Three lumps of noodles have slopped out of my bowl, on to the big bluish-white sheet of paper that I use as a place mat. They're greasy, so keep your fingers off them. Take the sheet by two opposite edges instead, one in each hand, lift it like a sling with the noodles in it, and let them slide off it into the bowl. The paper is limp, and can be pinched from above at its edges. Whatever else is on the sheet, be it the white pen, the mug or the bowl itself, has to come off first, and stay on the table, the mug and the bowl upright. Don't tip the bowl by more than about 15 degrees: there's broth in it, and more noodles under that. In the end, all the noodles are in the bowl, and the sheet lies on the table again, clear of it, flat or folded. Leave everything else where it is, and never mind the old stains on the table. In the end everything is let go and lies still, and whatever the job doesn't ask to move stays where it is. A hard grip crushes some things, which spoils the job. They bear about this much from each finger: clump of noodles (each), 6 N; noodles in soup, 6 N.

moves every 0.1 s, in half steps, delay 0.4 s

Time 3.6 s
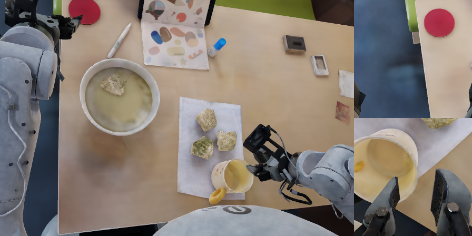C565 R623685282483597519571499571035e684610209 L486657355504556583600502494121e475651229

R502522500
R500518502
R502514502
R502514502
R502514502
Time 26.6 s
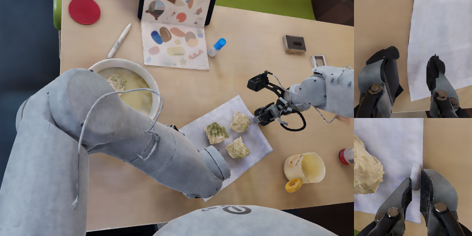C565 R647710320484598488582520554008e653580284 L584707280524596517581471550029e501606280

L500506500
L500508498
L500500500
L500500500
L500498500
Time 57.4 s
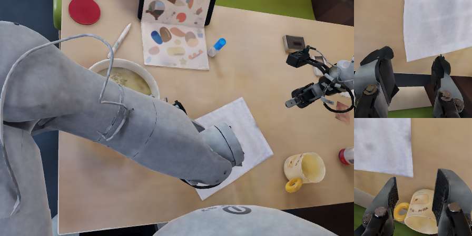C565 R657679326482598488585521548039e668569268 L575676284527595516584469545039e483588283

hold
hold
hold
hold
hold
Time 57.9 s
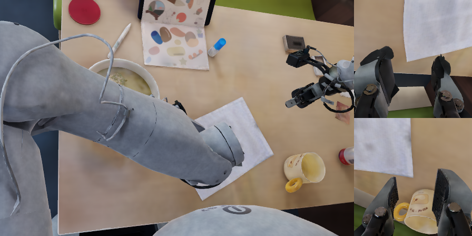C565 R657679326482598488585521548039e669569268 L575676284527595516584469545039e483588283

done
